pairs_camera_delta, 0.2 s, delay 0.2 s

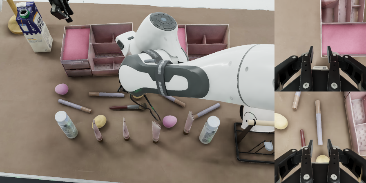R -53 -19 931, -35 44 83, 13 -85 51, 35. L -251 -279 989, 30 48 83, 2 86 -51, 36. Camera 863, -4 -50 -86

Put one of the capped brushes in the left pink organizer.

R: position x=-20 y=-1 z=+9 rotation rx=+1.1 ry=-2.3 rz=-1.8 grip=+1 | L: rotation rx=+0.0 ry=-0.1 rz=+0.0 grip=-1
